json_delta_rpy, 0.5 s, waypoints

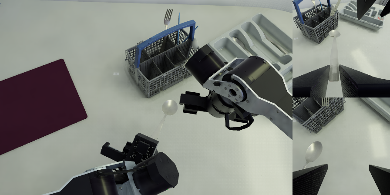R 280 -119 243, 25 -5 -97, -18 -98 1, 72. L 194 34 227, 64 -27 -72, -42 -91 -3, 15. Camera 13 50 833, 46 -2 -89, -1 -100 2

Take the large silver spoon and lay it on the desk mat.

{"right": {"position": {"x": -0.6, "y": -21.6, "z": -0.2}, "rotation": {"roll": -0.1, "pitch": 0.1, "yaw": 0.5}, "grip": 0.93}, "left": {"grip": 0.00}}
